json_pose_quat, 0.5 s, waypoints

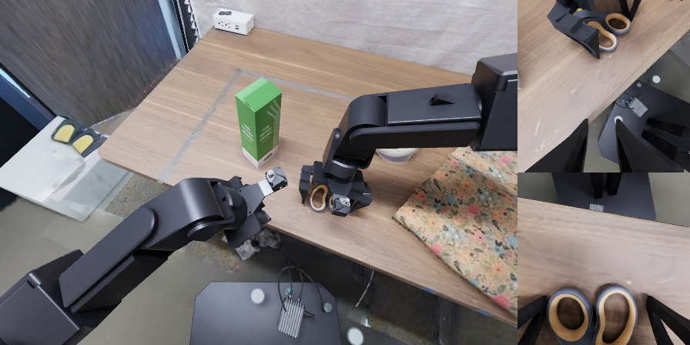R 417 -127 14, -33 10 -94, 23 97 2, 99. L 368 20 84, 24 -53 -81, -91 -41 0, 27. Base. Camera 215 26 510, 50 0 -87, 0 -100 0
{"right": {"position": [0.417, -0.127, 0.014], "rotation": [0.172, -0.114, -0.978, -0.029], "gripper": 0.099}, "left": {"position": [0.368, 0.020, 0.084], "rotation": [0.165, 0.800, -0.515, 0.259], "gripper": 0.027}, "base": [0.000, 0.000, 0.000]}

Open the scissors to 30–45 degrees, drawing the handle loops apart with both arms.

{"right": {"position": [0.410, -0.137, 0.031], "rotation": [0.183, -0.145, -0.972, -0.021], "gripper": 0.097}, "left": {"rotation": [0.164, 0.800, -0.516, 0.258], "gripper": 0.028}}
